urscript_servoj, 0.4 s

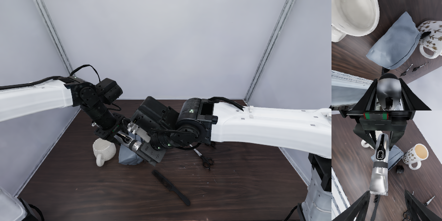R joints 71 112 104 -49 17 1, 206 57 193, 44 40 -80, 85 -48 23, 67. L joints -34 95 80 -62 13 -91, 270 173 151, 7 -32 -95, 82 -53 24, 38. Camera -87 6 578, 78 0 -63, 0 -100 0
servoj([1.2422, 1.9544, 1.8081, -0.8485, 0.2978, 0.0250]) # right
rq_move(65) # right
servoj([-0.5933, 1.6565, 1.4037, -1.0790, 0.2251, -1.5869]) # left
rq_move(147) # left

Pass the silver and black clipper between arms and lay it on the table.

servoj([1.1259, 2.0140, 1.8085, -0.7535, 0.1454, -0.0177]) # right
rq_move(63) # right
servoj([-0.4308, 1.5983, 1.2922, -1.1999, 0.2745, -1.1706]) # left
rq_move(255) # left
